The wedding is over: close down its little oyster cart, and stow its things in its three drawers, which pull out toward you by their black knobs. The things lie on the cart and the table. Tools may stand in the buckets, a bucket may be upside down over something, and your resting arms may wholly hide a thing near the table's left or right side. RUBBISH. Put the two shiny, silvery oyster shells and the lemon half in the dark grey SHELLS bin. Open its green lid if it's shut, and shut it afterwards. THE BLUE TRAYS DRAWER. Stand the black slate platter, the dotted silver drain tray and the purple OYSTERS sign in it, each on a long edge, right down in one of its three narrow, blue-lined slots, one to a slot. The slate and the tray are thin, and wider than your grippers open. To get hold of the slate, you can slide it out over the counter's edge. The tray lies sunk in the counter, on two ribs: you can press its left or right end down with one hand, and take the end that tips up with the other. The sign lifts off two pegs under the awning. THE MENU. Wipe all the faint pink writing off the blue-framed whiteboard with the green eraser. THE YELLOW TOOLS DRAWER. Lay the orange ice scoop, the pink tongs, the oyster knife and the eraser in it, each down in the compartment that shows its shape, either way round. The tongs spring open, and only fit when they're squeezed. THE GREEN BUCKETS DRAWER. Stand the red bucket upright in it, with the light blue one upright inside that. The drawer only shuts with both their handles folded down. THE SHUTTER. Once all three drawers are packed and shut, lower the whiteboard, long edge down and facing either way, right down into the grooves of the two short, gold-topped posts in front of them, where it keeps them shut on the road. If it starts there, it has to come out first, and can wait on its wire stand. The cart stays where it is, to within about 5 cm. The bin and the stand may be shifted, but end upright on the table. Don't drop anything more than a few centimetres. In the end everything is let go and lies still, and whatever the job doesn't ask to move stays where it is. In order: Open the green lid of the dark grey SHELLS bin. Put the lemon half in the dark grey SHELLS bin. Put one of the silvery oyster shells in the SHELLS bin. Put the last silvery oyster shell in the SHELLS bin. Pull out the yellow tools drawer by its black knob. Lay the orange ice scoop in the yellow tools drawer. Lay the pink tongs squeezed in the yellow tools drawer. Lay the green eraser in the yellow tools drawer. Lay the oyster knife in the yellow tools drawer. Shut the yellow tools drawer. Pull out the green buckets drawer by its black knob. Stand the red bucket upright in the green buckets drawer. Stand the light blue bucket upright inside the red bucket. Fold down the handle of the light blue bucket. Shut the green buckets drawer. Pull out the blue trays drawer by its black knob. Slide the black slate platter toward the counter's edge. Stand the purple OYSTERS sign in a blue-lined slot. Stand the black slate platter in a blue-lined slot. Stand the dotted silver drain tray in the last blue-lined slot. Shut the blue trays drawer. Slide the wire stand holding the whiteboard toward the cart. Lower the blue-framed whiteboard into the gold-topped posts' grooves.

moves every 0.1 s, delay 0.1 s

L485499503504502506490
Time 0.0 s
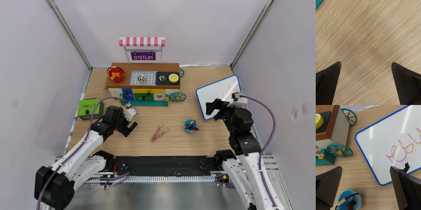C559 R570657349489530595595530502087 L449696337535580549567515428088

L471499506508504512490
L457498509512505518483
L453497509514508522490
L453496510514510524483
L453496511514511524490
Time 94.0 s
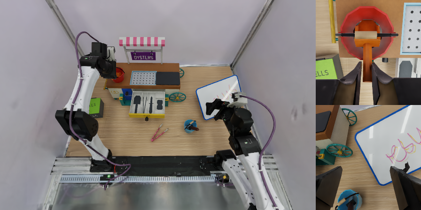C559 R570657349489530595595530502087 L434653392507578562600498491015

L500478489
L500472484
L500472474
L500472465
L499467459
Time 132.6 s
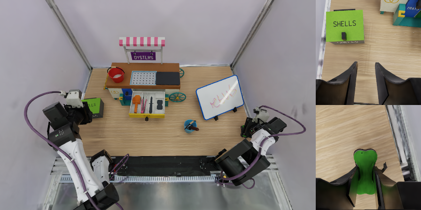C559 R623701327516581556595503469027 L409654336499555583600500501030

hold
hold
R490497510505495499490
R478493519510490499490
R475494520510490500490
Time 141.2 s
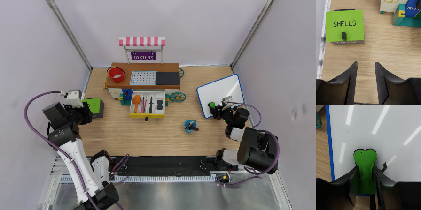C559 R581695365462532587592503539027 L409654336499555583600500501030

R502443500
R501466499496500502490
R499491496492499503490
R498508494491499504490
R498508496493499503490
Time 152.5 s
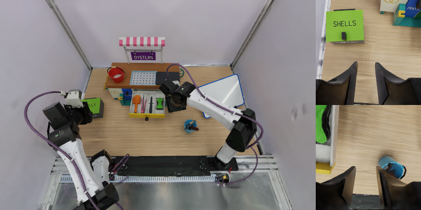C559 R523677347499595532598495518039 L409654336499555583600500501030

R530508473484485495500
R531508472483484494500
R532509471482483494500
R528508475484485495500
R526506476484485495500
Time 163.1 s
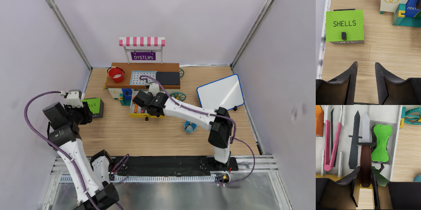C559 R490677354497578563600499506019 L409654336499556583600500501030

R486495512510507505490
R488495510509507504490
R488496509509506504490
R487497509508506504490
R491497507508506503490
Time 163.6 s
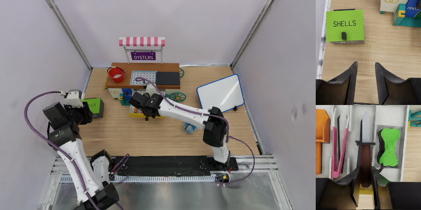C559 R486678356499575566600500502019 L409654336499556583600500501030

R493495507507505503490
R495493507507504503490
R497492506506504503490
R497492506506504503490
R497492506506504503490
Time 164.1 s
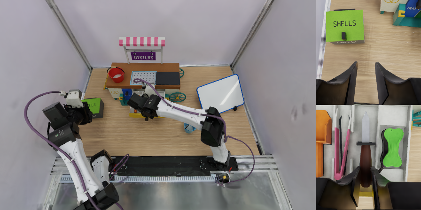C559 R485678356499574567600501500019 L409654336499556583600500501030

R497493505505503503490
R497495504504502502490
R498497503
R499499501
hold
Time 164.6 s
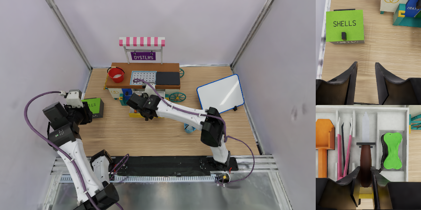C559 R484676358500570571600503497019 L409654336499556583600500501030

hold
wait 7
R501508499
R501513499
R501517499
R502516499
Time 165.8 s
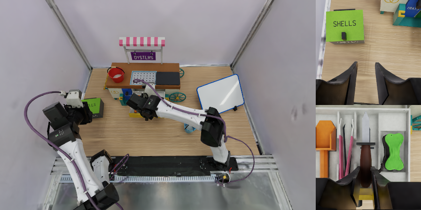C559 R484678358500570571600503497019 L409654336499556583600500501030

R501513499
R501512499
R501514499
R502515498
R502515499
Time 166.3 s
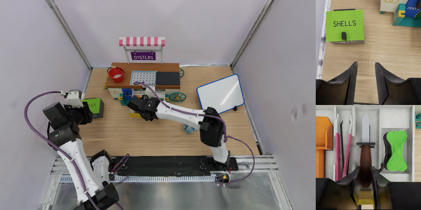C559 R484681358499570571600504497019 L409654336499556583600500501030

R502514499
R502511499
R502507499
R502506499
R503507498
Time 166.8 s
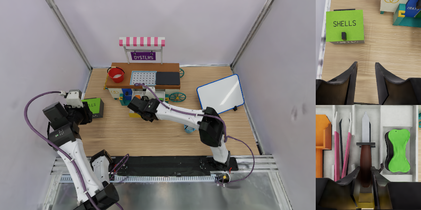C559 R484683358499570572600504497019 L409654336499556583600500501030

R503506498
R502504499
hold
hold
hold
R500500499500500500514 L513506504500501500500
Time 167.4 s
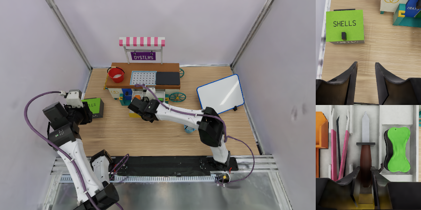C559 R484685358500570571600503497019 L409654336499556583600500501030

R500500499500500500513 L526513507501503499500
R500500499500500500511 L537519509501504498500
R502488499 L538520507501502497500
R503477499 L533516506502499497500
R504466499 L531515506502497497500
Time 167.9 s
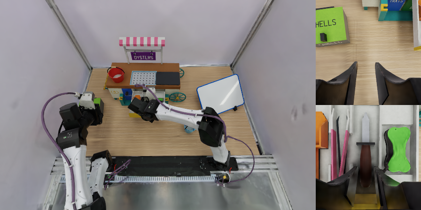C559 R484685358500570571600503497031 L422661337509557582599498490030

R518464496 L530516504502496497500
R531467494 L531515501502495497500
R546472491 L531513500503495496500
R539476492 L518507502503493497500
R538478496502500502500 L517507502504492497500
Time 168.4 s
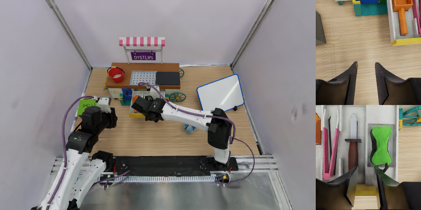C559 R492678355501571571600501498031 L439668336518558579598495481030

R537482496502499502500 L520507501504492497500
R544488493 L530511498504494497500
R535485496 L524509499503494497500
R533481497503499503500 L521509501504491498500
R534482497503499503500 L521509502504491498500
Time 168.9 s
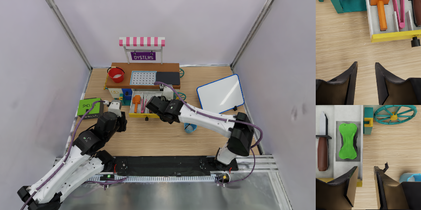C559 R508673352501569572600502497031 L451673334521557580598492480030

R542486494502499502500 L529511499505492498500
R534486496502499502500 L523509500505493498500
R534485496503499502500 L523508503507491499500
R534487495502498502500 L524506505508490499500
R541490493 L532507504509491500500
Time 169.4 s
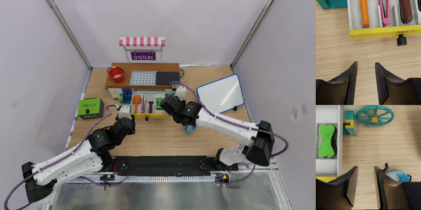C559 R523671349500568573600502497031 L463678331521555581598492480030

R534489495 L525506505508492500500
R533487495502498501500 L525502509511490499500
R535490493501497500500 L527497513514489498500
R542493492 L535496514516489499500
R534491494 L530493513515490499500
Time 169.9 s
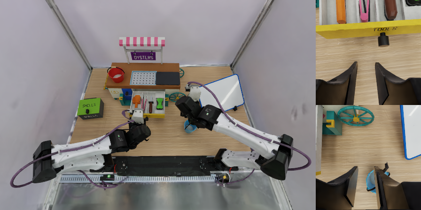C559 R536667347500567575600504497031 L474685331515553584599499483030

R533491493501497499500 L519486512513492497500
R535495491500496498500 L507479510511493494500
R542497489499497497500 L502478509509494494500
R534495491500497498500 L501481507507496496500
R532493490500496498500 L501483505506496497500
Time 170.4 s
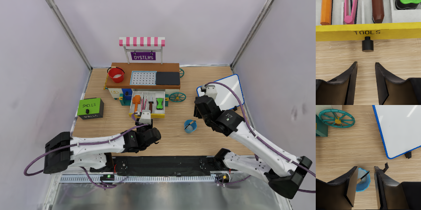C559 R552664345500564577600505495031 L480687333510548587599501488030

R533497490498495498500 L500484505506497497500
R541498489498495497500 L500486504505497498500
R532497490498495498500 L499491502504498499500
R528496489499492498500 L499496500
R527497489498491498500
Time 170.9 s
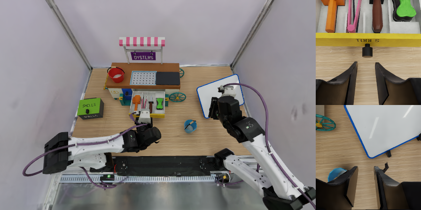C559 R569660342502562579600505494031 L480682335509542590600499491030

R532497489498492498500 L499502499
R524499491498492499500 L499502499
R515497492499489499500 L499503499
R509496494500488500500 L499503499
R509496495500489500500 L499502499
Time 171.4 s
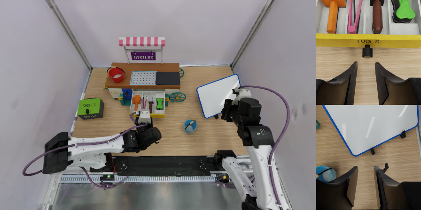C559 R582659339505563578600503491031 L480682335509541591600499491030

R508494497501490500500 L499502499
R503492498502490500500 L499502499
R500490499502490500500 L499502499
R500489500503492500500 L499502499
R501488501503493500500 L499502499
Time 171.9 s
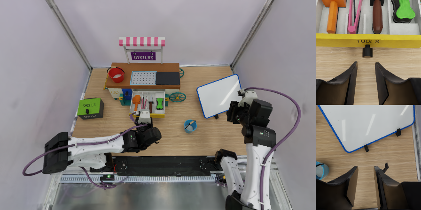C559 R588660337504564577600502494031 L480682335508541591600499491030

R502487502503494500500 L500502499
R502486502503494500500 L500502499
R500486503503494501500
R498485503504494500500
R496485504504494500500
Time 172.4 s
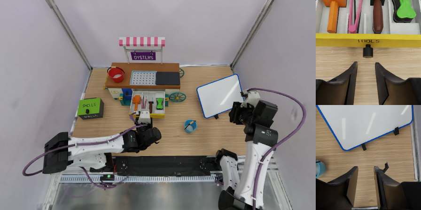C559 R591661336502565576600502495031 L480682335508542591600499491030

R495485504504495500500
R495485504504496500500
R496485503504497500500
R497487503504497500500
R498493502502498501500
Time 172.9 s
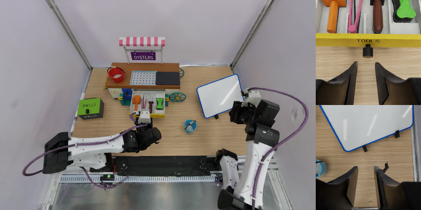C559 R590657337500563578600501499031 L480682335508542591600499491030

R499498501
hold
hold
hold
hold
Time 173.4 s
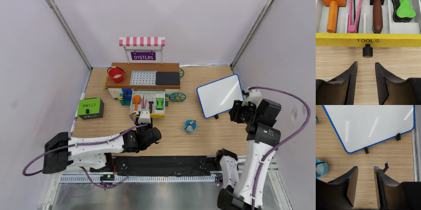C559 R590657337498562578600503500031 L480682335509542590600499491030

L500500511
L501499522
L502498534501501501500
L503498543
L506498547502503502500
L508497549502504501500
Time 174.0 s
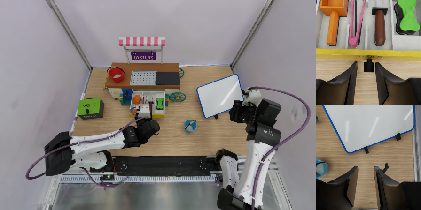C559 R590657337498562578600503500031 L480683343507543590600499492030

L509494544503504500500
L510489547504503498500
L511485550504503498500
L511483550505502497500
L511481553506502496500
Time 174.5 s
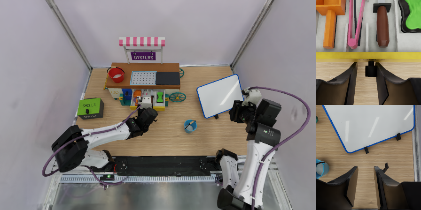C559 R590657337498562578600503500031 L479686357507546588600503491030

L511481554506502496500
L511481551506502496500
L510480550507502496500
L510480544507502496500
L509480541507502496500
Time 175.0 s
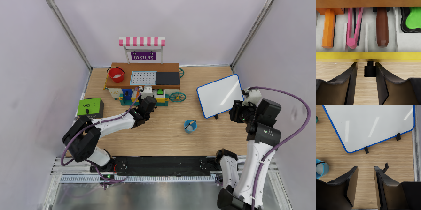C559 R590657337498562578600503500031 L480687371506547588600503491030

L508479538507502496500
L508479534507502496500
L507479531507501496500
L507479529507501496500
L507479528507501496500
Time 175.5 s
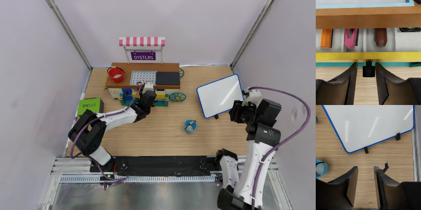C559 R590657337498562578600502500031 L481687378507547588599503490030

L506479527507501496500
L506479527508501496500
L505480526508501496500
L505480523508501495500
L505480521507500495500
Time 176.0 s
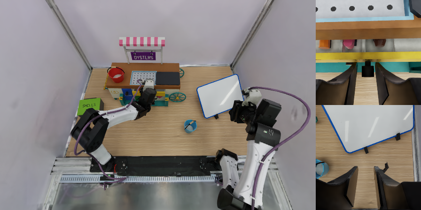C559 R590657337498562578600502500031 L481687382508547588599503489030

L505480519507500496500
L505480518507500496500
L504480518507500496500
L504480517507500496500
L503481516507500496500
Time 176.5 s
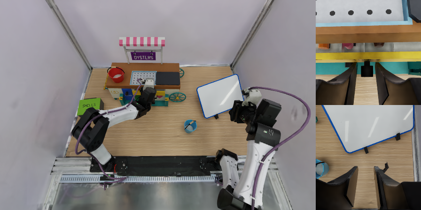C559 R590657337498562578600502500031 L482686383508547588599502489030

L503484512506500497500
L502490507504500498500
L501496503
hold
hold
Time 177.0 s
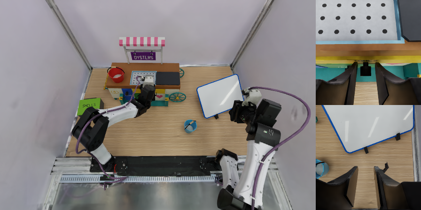C559 R590657337498562578600502500031 L483682387510542590599500489030

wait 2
L500494487
L499490472
L498488465
L489500461504499500507
L483518462506499502507
L478535468504498504505
L479536476504498505500
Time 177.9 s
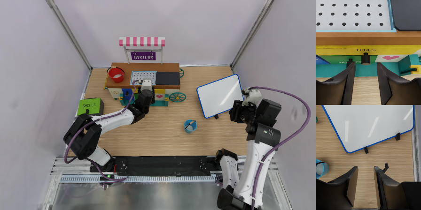C559 R590657337498562578600502500031 L481679379512534593599498488036

L484523484505499502500
L486517487505499501500
L486519487503499502500
L486520488501499503500
L486523488500499504500
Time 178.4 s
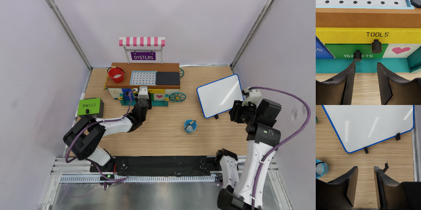C559 R590657337498562578600502500031 L477684376512524596599497488036

L485525488498499504500
L485527487497499505500
L485527487497498505500
L486525488497498505500
L487524489495498505500
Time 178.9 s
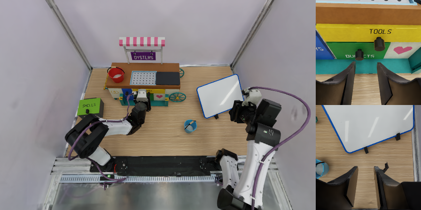C559 R590657337498562578600502500031 L476686376512520597599497488036

L488522489495499505500
L489521489494499505500
L489522488494499505500
L490524488493499506500
L491522489493499506500
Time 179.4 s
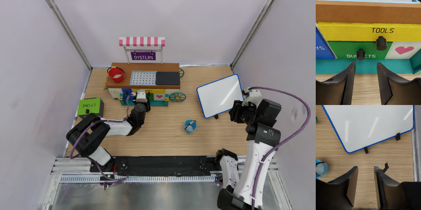C559 R590657337498562578600502500031 L475687375512519597599497489036

L494514493495499504500
L496510495496499503500
L497506496498500502500
L499503498
hold
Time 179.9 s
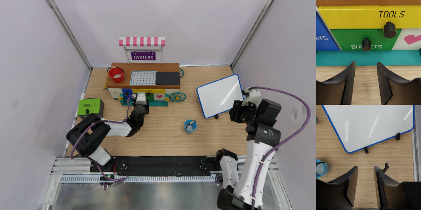C559 R590657337498562578600502500031 L472692373510525596599502490036

L501498501
L501498501
L501498501
L501498501
L501498501
L501498501
L501498501
L501498501
L502498501
L502501513
L502505524500500499500
L503507532
L505502536
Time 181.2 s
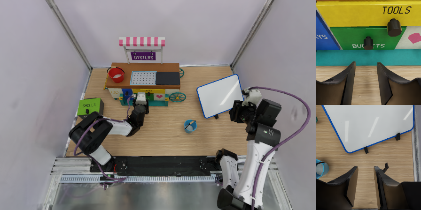C559 R590657337498562578600502500031 L471696377507527596600503491036

L508495530502502498500
L509493524503502498500
L509492516502502498500
L508493510502502498500
L506493507502502498500
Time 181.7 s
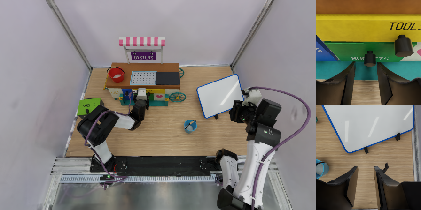C559 R590657337498562578600502500031 L472697383507527596600502492036

L505493507
L505493507502501499493
L504494506502501499493
L504495505501501499486
L503496504501501499486
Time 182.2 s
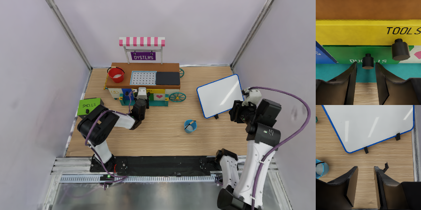C559 R590657337498562578600502500031 L473696384508526596600502491028

L502498502500501499486
L501499501500500500488
L502499500500501500489
L502500500500501500493
L502500500500501500493
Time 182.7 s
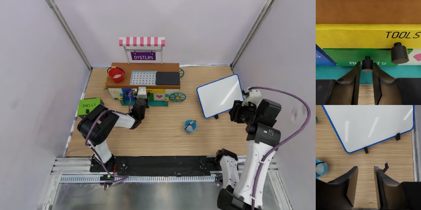C559 R590657337498562578600502500031 L472695385508525596600501491018

L501500485500501500493
L501500470
L499500465
L498501454
L498501451
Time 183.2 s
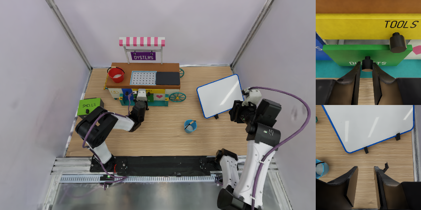C559 R590657337498562578600502500031 L472695379509525596600501491018

L498501455
L498500453
L498500451499499499490
L498501455
L498501453
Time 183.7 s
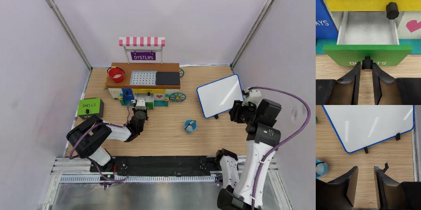C559 R590657337498562578600502500031 L472695365509525596600502491018

L498500456
L498500457
L499500468
L499500474
L499500476
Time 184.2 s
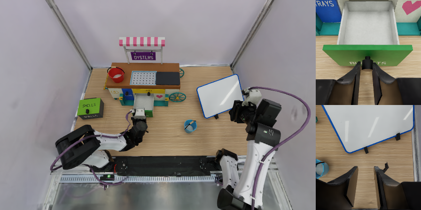C559 R590657337498562578600502500031 L471695352508526596600502491018

L499500475
L499500476
L499500480
L500500482
L500500483
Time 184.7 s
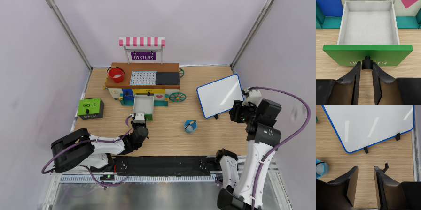C559 R590657337498562578600502500031 L471695345507526596600503492018

L500500484
L500500484
L500500487
L500500489
L500500492
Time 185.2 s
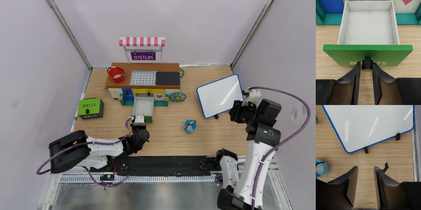C559 R590657337498562578600502500031 L471695343507526596600503492018

L500500493
L500500493
L500500493
L500500494
L500500496
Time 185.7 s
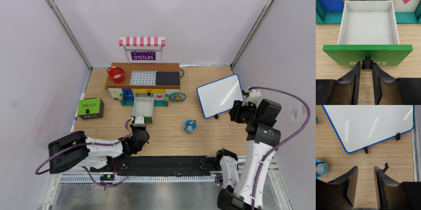C559 R590657337498562578600502500031 L471695341508526596600503491018

hold
hold
hold
L500500499499500498517
L500500499499500498517
L500500499499500499515
